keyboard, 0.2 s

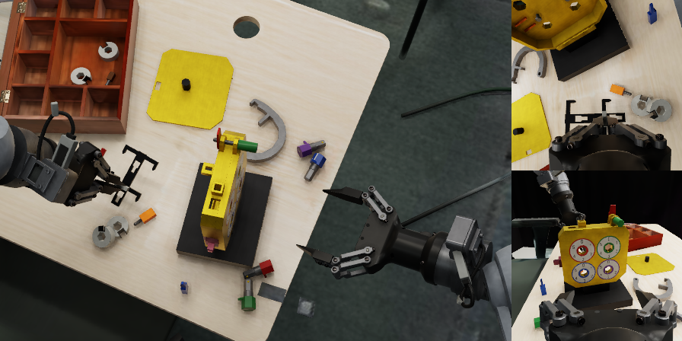R 81 898 304, -84 36 41, 44 0 90, 90. L -208 962 378, 40 90 18, -48 37 -80, 6. Camera 1015, 0 92 39, 100 0 0

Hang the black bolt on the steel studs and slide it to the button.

L> d6 r4 w1 i7 e5 x6
